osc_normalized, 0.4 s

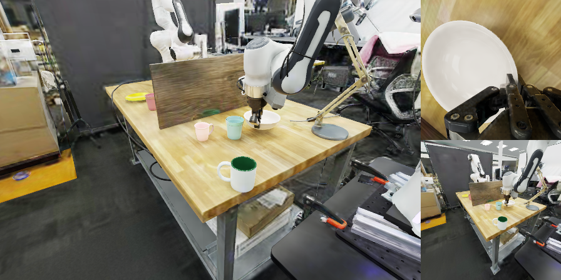R 556 -54 59, 17 -30 -94, -45 82 -34, 7. Camera 15 567 439, 71 -50 -49, -59 -81 -2

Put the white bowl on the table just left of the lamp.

[-0.323, 0.112, 0.027, 0.037, 0.016, -0.344, 1.00]
